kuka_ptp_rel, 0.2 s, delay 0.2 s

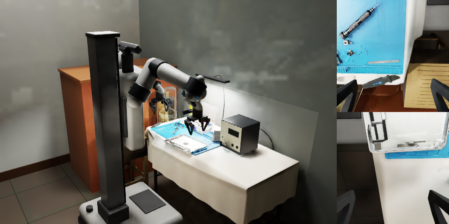R joints -54 73 -74 -141 -7 59 -58, 309 -182 145, 1 -1 -100, 100 0 1, 89. L joints -55 73 -74 -141 -7 57 -57, 313 190 152, 3 1 -100, -100 -1 -3, 89. Camera -731 -1366 832, 54 77 -34, 81 -58 0

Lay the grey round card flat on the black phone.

L: PTP_REL {A1 0.30, A2 -1.78, A3 2.12, A4 6.95, A5 -3.27, A6 -11.30, A7 -3.18}
